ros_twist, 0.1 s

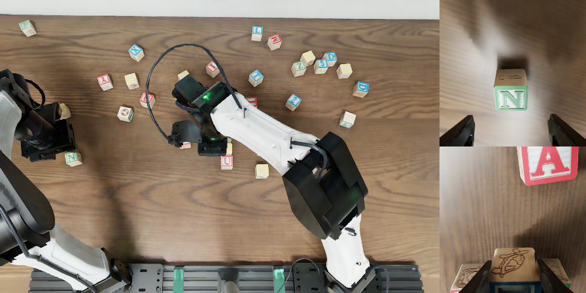R 321 42 47, 2 3 -100, 100 0 2, 30. L 294 402 67, -6 -3 -100, 31 -95 1, 53. Camera 62 34 787, 32 -2 -95, 0 -100 2

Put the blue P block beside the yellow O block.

right_twist: {linear: {x: 0.000, y: -0.002, z: -0.034}, angular: {x: -0.02, y: 0.05, z: -0.01}}
right_gripper: {position: 0.014}
left_twist: {linear: {x: 0.000, y: 0.000, z: 0.000}, angular: {x: 0.00, y: 0.00, z: 0.00}}
left_gripper: {position: 0.054}
